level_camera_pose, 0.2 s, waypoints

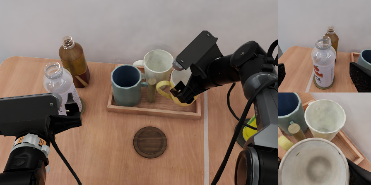R 117 578 406, -40 82 40, 66 -4 75, 80. L -196 497 296, -11 41 91, 99 0 12, 99. Camera 703, 0 84 54, 100 0 0
R529644352460582540566496575080 L451624324489541591599500512099

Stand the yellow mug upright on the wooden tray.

R530648352456583534561500579040 L451624324489541591599500512100
